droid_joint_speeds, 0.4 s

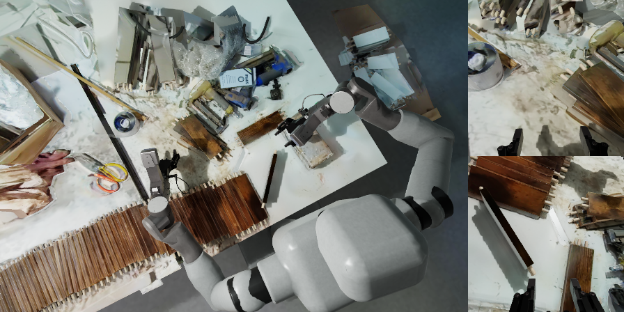R joints 37 49 -41 -114 5 23 77, 335 -62 147, -4 62 -78, 93 31 20, 43. L joints 9 19 -20 -116 3 56 -42, 460 334 93, 75 -23 -61, -27 -96 4, 70. Camera 179 185 1209, 16 -7 -99, -41 -91 0

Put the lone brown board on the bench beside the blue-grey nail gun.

[0.86, -0.29, -1.15, 0.22, 0.16, -0.20, 0.08, 0.40, 0.00, 0.00, 0.00, 0.00, 0.00, 0.00, 0.00, 0.00]
